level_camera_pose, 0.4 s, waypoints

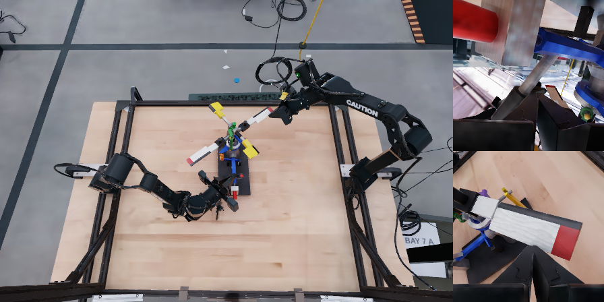R 146 848 512, -74 67 -4, 39 48 78, 0. L 6 921 308, 72 7 69, -69 18 70, 0. Camera 1023, -2 92 40, 100 2 0
R537712378426567496539548578000 L502730327572507569431518570000

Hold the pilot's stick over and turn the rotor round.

R530712386426567496538548579000 L502730327573507568432518571000
